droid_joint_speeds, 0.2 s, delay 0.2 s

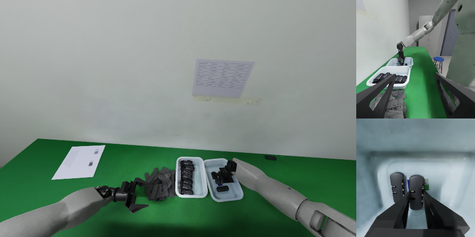R joints -29 -41 59 69 22 -13 59, 527 -271 38, -1 13 -99, 99 11 0, 30. L joints 25 68 -74 -94 59 -42 55, 360 197 277, 0 -100 1, -100 0 0, 89. Torso joints -106. Base. Camera 155 60 942, 76 -1 -65, 0 -100 2

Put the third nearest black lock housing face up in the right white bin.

[0.00, 0.04, 0.01, -0.09, 0.01, 0.04, -0.03, 0.75, 0.00, 0.00, 0.00, 0.00, 0.00, 0.00, 0.00, 0.00, 0.000, 0.000, 0.000, 0.00]
